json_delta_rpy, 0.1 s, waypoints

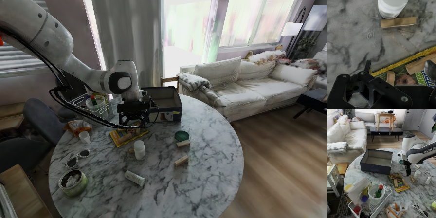R 586 -108 86, -13 -17 -98, -72 69 -2, 88. Camera 239 -525 582, 68 47 -57, 57 -82 0

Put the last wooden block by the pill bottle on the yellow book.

{"arm": {"position": {"x": -24.6, "y": -17.1, "z": 10.0}, "rotation": {"roll": -5.3, "pitch": 5.7, "yaw": 1.9}}}
